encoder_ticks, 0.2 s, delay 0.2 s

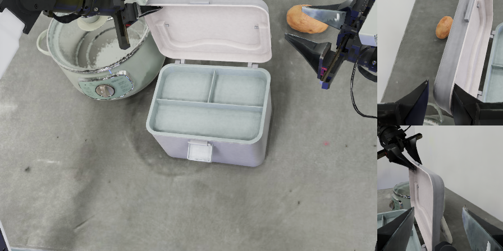R joints -5 107 64 51 -72 6, 456 -179 255, 40 92 3, 92 -40 -2, 54. L joints -19 119 127 -53 22 55, 500 64 271, 46 -58 -67, -89 -25 -39, 22. Camera 15 -194 818, 41 26 -88, 14 -96 -22
1995,3260,2773,2627,1230,2122,54,1826,3405,3492,1442,2299,2679,22

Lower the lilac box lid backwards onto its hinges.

1995,3263,2774,2623,1226,2125,54,1822,3429,3531,1397,2337,2685,18
